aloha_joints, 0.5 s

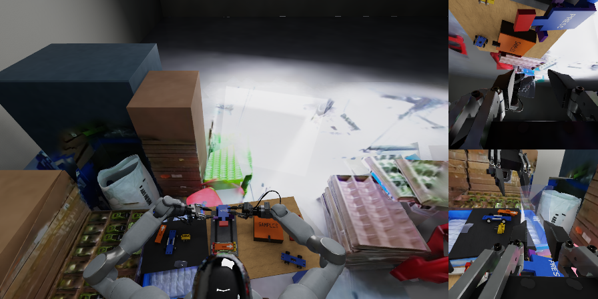R joints -4 44 -54 69 64 26 -55, 528 -27 318, 10 99 -12, 99 -9 8, 24. L joints 13 -35 25 -95 137 -30 -51, 501 79 332, 18 -80 -57, 95 29 -10, 47. Camera -68 -8 1436, 71 1 -71, 1 -100 0
[0.224, -0.612, 0.439, -1.660, 2.392, -0.525, -0.897, 0.48, -0.070, 0.776, -0.940, 1.202, 1.121, 0.453, -0.965, 0.24]

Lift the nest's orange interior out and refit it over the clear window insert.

[-0.158, -0.567, 0.977, -1.970, 1.580, -0.813, 0.054, 0.48, -0.093, 0.781, -0.902, 1.202, 1.101, 0.441, -0.970, 0.14]
